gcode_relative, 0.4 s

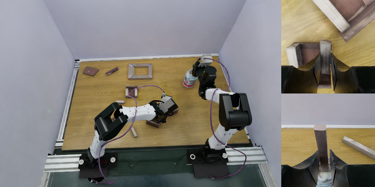R 512 -300 191, 100 3 -6, 3 -100 -1, 17. L 234 -64 35, 47 -20 -86, -41 -91 -2, 17. Camera -171 49 970, 53 0 -85, -4 -100 -2

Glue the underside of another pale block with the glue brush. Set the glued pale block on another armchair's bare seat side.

T1 G91 G1 X-0.5 Y-0.2 Z-16.5 A0.0 B0.1 C0.0 S0.0
T2 G91 G1 X-5.1 Y2.7 Z-3.0 A0.0 B0.0 C0.0 S0.0
